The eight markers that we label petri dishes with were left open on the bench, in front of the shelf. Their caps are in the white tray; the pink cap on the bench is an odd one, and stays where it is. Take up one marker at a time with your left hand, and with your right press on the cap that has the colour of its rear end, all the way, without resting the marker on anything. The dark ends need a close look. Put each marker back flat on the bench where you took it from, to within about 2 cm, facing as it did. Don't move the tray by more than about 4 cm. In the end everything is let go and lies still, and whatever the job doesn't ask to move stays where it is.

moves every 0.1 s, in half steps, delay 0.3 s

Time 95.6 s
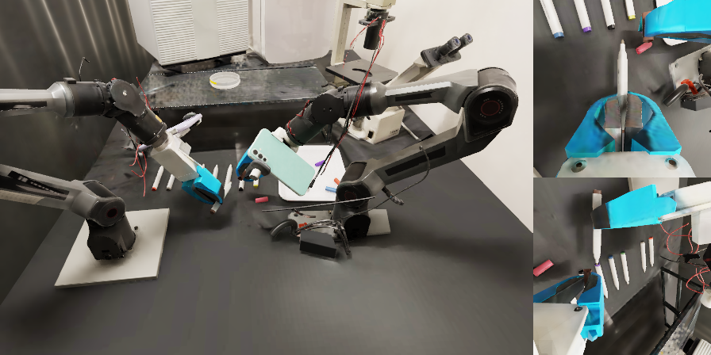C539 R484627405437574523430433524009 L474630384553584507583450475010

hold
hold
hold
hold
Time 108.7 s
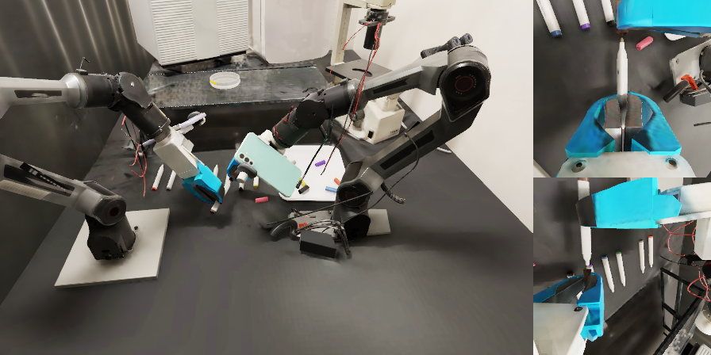C539 R478630408438575525428434522009 L474630384552585499583449475010

R487502450488496502491 L503498510
R487500455488496502491 L502498512506502499491
R490496464490498503491 L504496520510502497491
R491492475495496503491 L505496527512500496491
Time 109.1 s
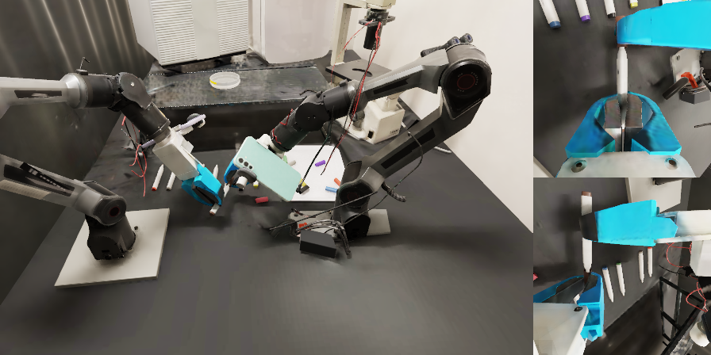C539 R476631402438576520427434521009 L474630381552586496583449477010

R491492478495498503491 L504494529512500496491
R490490481496498505491 L505494531510498497491
R490490481496498505491 L506494529508496498491
R490490481497496504491 L505494527508496498491
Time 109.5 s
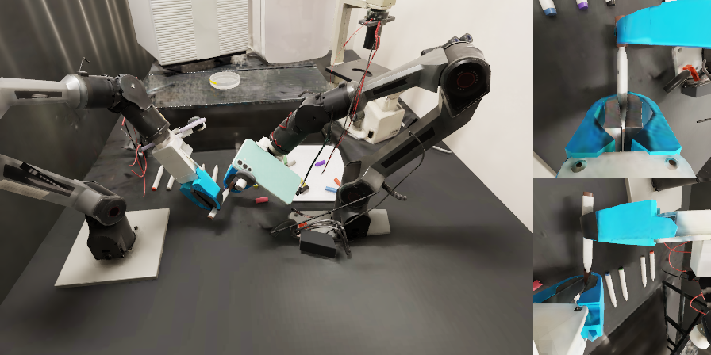C539 R476632400438576518427435523009 L473631379551586493583449476010

R490490481497496504491 L506492529510496497491
R491490482 L506492529510496497491
R492490484 L507492530510496497491
R492490484 L507494530510496497491
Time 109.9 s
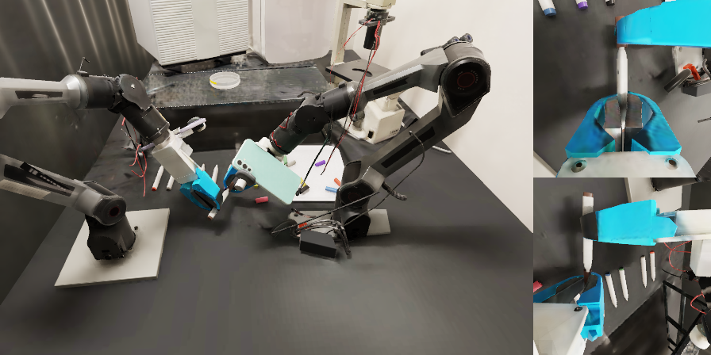C539 R476632400438576518427436524009 L473631379551586493582449476010

R492490484 L505494531510496497491
R490490485 L505494531510496497491
R491490487 L505492531510496497491
R491488487 L507492530510494497491
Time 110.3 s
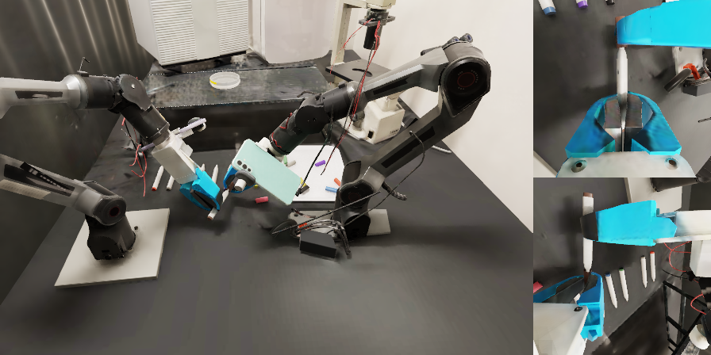C539 R476632399438577518427436524009 L473631379551586493582449476010

R491488487 L508492532510494497491
R491490487 L507492530508494498491
R491488487 L505494531508494498491
R491488487 L505492531510494497491
R495488498499498503491 L507492530510496497491
R499488512503500501491 L505492531510496497491
R502486521505502502491 L505494531510494497491
R506486529507504501491 L507494530508496498491
